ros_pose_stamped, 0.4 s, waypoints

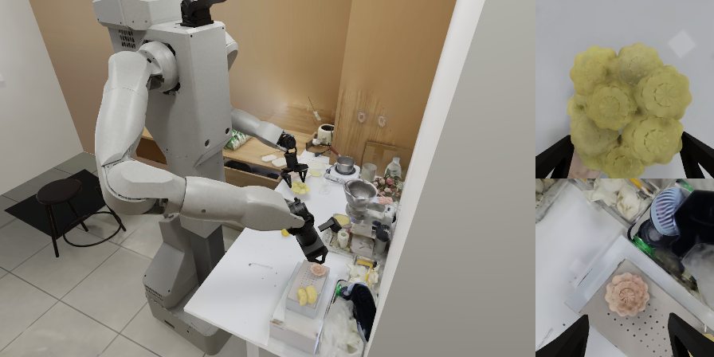R 635 -136 231, 27 31 -91, 74 -67 -1, 60. L 293 380 74, 38 -18 -91, -44 -90 0, 80. Base. Camera 891 -837 1026, -44 70 -56, 84 54 0
right_pose: {position: {x: 0.6350, y: -0.1358, z: 0.2315}, orientation: {x: -0.893, y: -0.396, z: -0.193, w: 0.089}}
right_gripper: {position: 0.0601}
left_pose: {position: {x: 0.2930, y: 0.3800, z: 0.0735}, orientation: {x: 0.951, y: -0.221, z: 0.212, w: 0.047}}
left_gripper: {position: 0.0795}
base: {forward: 0.0000, left: 0.0000, turn_left: 0.000}

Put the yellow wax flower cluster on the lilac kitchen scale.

right_pose: {position: {x: 0.6163, y: -0.1126, z: 0.2377}, orientation: {x: -0.894, y: -0.390, z: -0.204, w: 0.083}}
right_gripper: {position: 0.0612}
left_pose: {position: {x: 0.3251, y: 0.3855, z: 0.0809}, orientation: {x: 0.951, y: -0.219, z: 0.213, w: 0.046}}
left_gripper: {position: 0.0389}
base: {forward: -0.0002, left: -0.0001, turn_left: 0.000}
